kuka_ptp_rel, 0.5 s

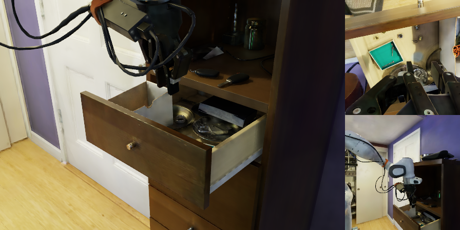R joints -2 -22 -14 -145 2 133 -8, 447 -104 268, 19 6 -98, 10 99 8, 30. Camera 28 -562 512, 61 65 -45, 73 -69 0

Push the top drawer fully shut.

PTP_REL {A1 -0.79, A2 -5.49, A3 -0.29, A4 -4.29, A5 -0.44, A6 -6.40, A7 -0.86}
